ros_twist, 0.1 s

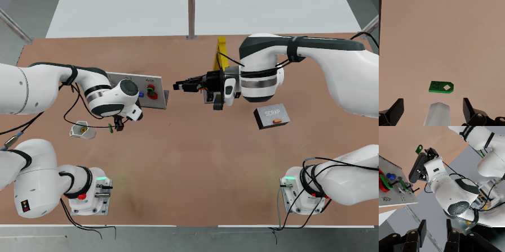R 324 67 378, 6 97 -24, -73 20 65, 34. L 302 421 92, -2 50 -86, -94 -30 -15, 87. Camera -53 19 935, 36 1 -93, -1 -100 -1

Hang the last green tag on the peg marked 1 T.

right_twist: {linear: {x: 0.000, y: 0.000, z: 0.000}, angular: {x: 0.00, y: 0.00, z: 0.00}}
right_gripper: {position: 0.034}
left_twist: {linear: {x: -0.027, y: 0.029, z: -0.031}, angular: {x: -0.06, y: 0.20, z: 0.09}}
left_gripper: {position: 0.087}
